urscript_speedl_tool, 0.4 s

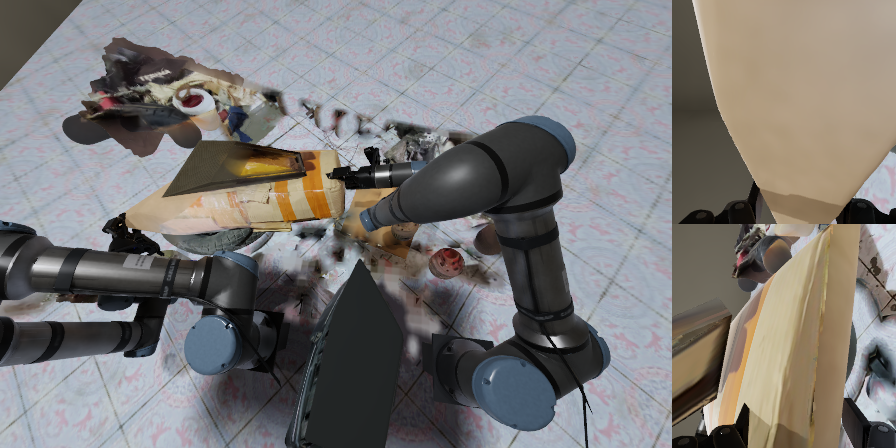R -72 709 458, -94 31 15, 33 93 14, 68. L -777 709 328, -39 22 89, 9 97 -21, 53. Camera 1017, -7 92 38, 100 7 0

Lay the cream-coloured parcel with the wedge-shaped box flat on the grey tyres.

speedl(in_tool([0.017, -0.010, 0.044, 0.01, -0.04, -0.02]), a=5) # right
rq_move(175) # right
speedl(in_tool([-0.039, 0.003, 0.000, -0.01, -0.05, -0.03]), a=5) # left
rq_move(212) # left
